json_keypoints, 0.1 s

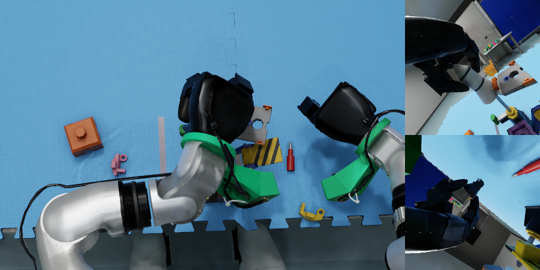R 388 -215 100, 48 -8 -87, 42 89 15, 35, tips -3 60 135, -4 103 133, -43 38 56. L 360 -4 248, 50 32 -80, -68 72 -13, 37, tips 10 -64 134, 7 -106 135, -37 -38 67. Camera 79 29 1040, 29 -2 -96, -7 -100 0
{"right": {"points": [330.8, -205.5, 204.9, 376.6, -239.4, 95.8, 399.9, -190.3, 104.2], "thumb": [-3.2, 60.3, 135.1], "index": [-4.2, 103.4, 133.0], "middle": [-42.9, 38.4, 56.2]}, "left": {"points": [299.8, -42.9, 344.2, 340.6, 16.8, 244.3, 379.4, -24.6, 251.8], "thumb": [9.6, -63.5, 134.1], "index": [7.3, -106.0, 135.3], "middle": [-37.5, -37.6, 66.7]}}

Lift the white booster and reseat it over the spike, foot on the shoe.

{"right": {"points": [331.1, -222.5, 227.5, 373.4, -223.1, 114.8, 383.2, -206.5, 120.1], "thumb": [-3.1, 60.6, 135.0], "index": [-4.4, 104.1, 133.1]}, "left": {"points": [272.8, -18.6, 357.5, 341.3, 5.1, 261.4, 352.0, -10.8, 267.1], "thumb": [9.6, -63.7, 134.0], "index": [7.3, -106.2, 135.3]}}
